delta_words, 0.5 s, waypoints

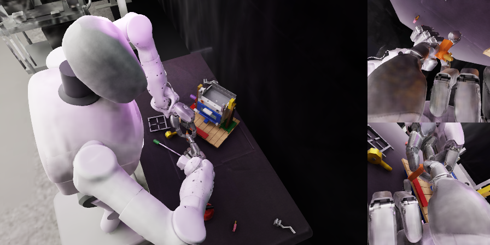R 7 956 561, -50 -4 87, -6 -99 -8, 40, tips -54 -70 197, -51 -120 198, -27 -77 96, -7 -80 91, 11 -88 81. L 8 948 564, 11 73 -67, 99 -6 9, 8, tips -43 87 188, -44 102 189, -27 77 97, -6 80 92, 12 87 83. Camera 1063, -1 83 56, 100 1 0

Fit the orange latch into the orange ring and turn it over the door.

R left 1 away 3 tipaway 0 close 2t500500500i500500500m500500500r500500500l500500500 L right 0 tipaway 0 close 8t500500500l500500500
